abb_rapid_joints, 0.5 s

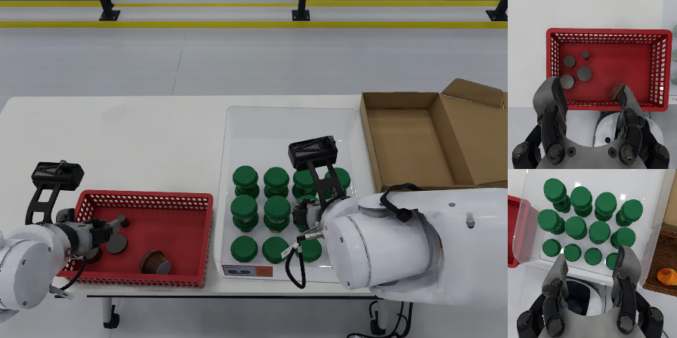R joints 24 -56 -30 -117 45 57 2, 468 -75 221, 64 16 -75, 25 -97 0, 67. L joints -19 -12 34 -122 -9 40 -21, 446 321 181, 65 -1 -76, -2 -100 0, 76. Camera 153 18 773, 57 2 -82, 1 -100 -2
T_ROB_R: MoveAbsJ [23.5,-56.2,-30.0,-117.1,44.6,56.6,2.1], vmax, fine, tool0;
T_ROB_R: g_MoveTo 67.3;
T_ROB_L: MoveAbsJ [-18.6,-12.4,34.4,-122.5,-9.3,40.1,-20.8], vmax, fine, tool0;
T_ROB_L: g_MoveTo 75.7;

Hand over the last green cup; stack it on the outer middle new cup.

Stop;
